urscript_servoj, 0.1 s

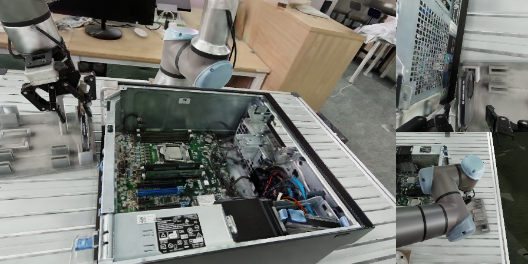R joints 22 -88 120 -107 -87 105, 283 -290 109, -3 26 -97, 11 -96 -26, 49. Camera 763 -214 491, -70 34 -63, 25 94 23
servoj([0.3892, -1.5433, 2.0880, -1.8736, -1.5141, 1.8396])
rq_move(110)

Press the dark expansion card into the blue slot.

servoj([0.3907, -1.5068, 2.1354, -1.9606, -1.5133, 1.8396])
rq_move(108)
